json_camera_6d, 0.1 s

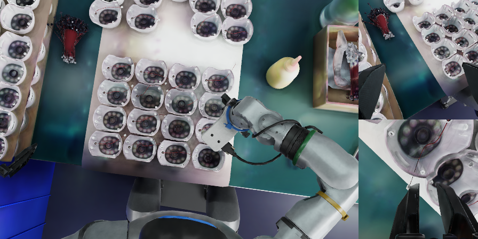R 117 -6 805, -11 4 99, -72 -69 -5, 19. L -313 29 630, 48 -57 67, 82 56 -11, 82. Camera 853, 0 -14 -99
{"right": {"position": [0.117, -0.006, 0.805], "rotation": [-0.686, 0.720, -0.105, -0.719, -0.693, -0.049], "gripper": 0.019}, "left": {"position": [-0.313, 0.029, 0.630], "rotation": [0.308, -0.600, -0.738, 0.824, 0.556, -0.109], "gripper": 0.082}}

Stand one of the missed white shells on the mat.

{"right": {"position": [0.116, -0.007, 0.818], "rotation": [-0.689, 0.718, -0.101, -0.717, -0.695, -0.053], "gripper": 0.018}, "left": {"position": [-0.313, 0.029, 0.630], "rotation": [0.308, -0.600, -0.738, 0.824, 0.557, -0.109], "gripper": 0.082}}
